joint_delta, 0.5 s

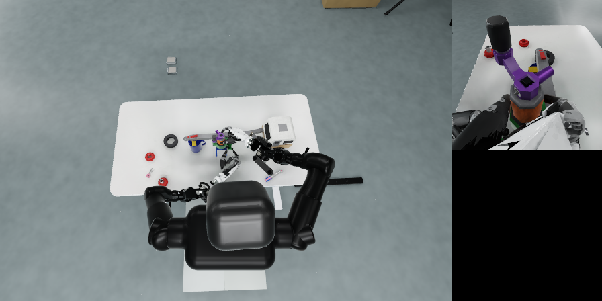R joints 93 -24 -21 93 -19 -24 -5, 442 37 197, -5 87 -50, 100 5 0, 39, tips -17 115 200, -17 170 214, -29 117 165, -49 121 160, -70 124 156. L joints -38 11 2 -86 -125 -44 26, 394 -11 140, 100 4 4, 4 -100 -4, 29, tips 20 106 206, 21 165 209, 30 114 158, 51 119 153, 72 125 149. Camera 2 26 1207, 35 -1 -94, 0 -100 1

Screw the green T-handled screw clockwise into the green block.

R500500500500500500500461t500500500i500500500 L589448389577514576580505t500501500i500499500m500500500
